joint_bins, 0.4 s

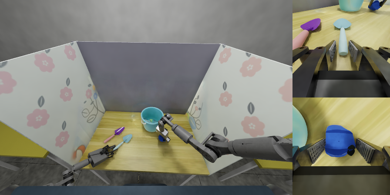R joints -61 107 75 -59 -8 77 83, 509 -166 31, 21 -19 -96, -71 -70 -1, 70. L joints 90 93 -62 -54 24 -19 -31, 416 260 18, 61 -60 -52, -70 -72 0, 32. Torso joints 257. Base. Camera 59 -2 877, 77 -1 -63, 0 -100 1

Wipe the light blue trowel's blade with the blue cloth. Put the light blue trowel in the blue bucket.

132 127 125 129 129 128 129 58 127 128 128 129 127 127 128 0 128 128 128 128
